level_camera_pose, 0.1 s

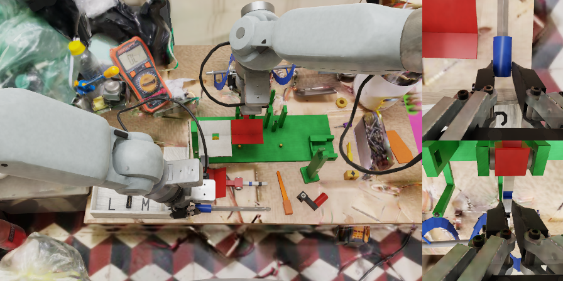R 78 762 496, 0 97 26, -100 0 -2, 8. L -34 829 233, 31 95 2, -1 3 -100, 18. Camera 844, -1 90 44, 100 1 0
R520691374500597526400500498008 L491707308531595502499503400018

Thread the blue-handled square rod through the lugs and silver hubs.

R520690374500597526400500498000 L492707309531595503499503400011
